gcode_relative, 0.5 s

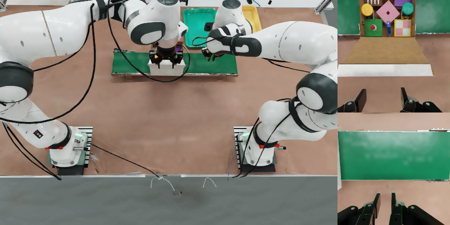R 398 -263 217, 0 0 -100, 0 -100 0, 22. L 267 -15 351, -1 0 -100, -1 -100 0, 60. Camera -224 -12 1124, 33 -2 -95, -1 -100 1

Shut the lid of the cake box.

T2 G91 G1 X-0.1 Y-0.4 Z-5.0 A0.0 B0.0 C0.0 S60.4
